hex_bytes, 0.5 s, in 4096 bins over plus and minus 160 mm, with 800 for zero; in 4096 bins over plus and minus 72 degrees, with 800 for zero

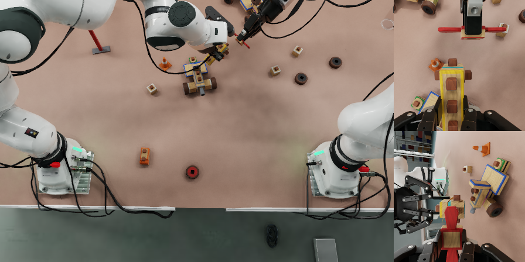R 163 911 665, -70 40 -59, 28 91 29, 31. L 62 931 615, 30 92 25, 65 0 -76, 31. Camera 1123, 0 95 31, 100 0 0

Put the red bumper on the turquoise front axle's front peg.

8A27ED83F7F07FF804FFE7FD7FF8067FF7FC800FF9
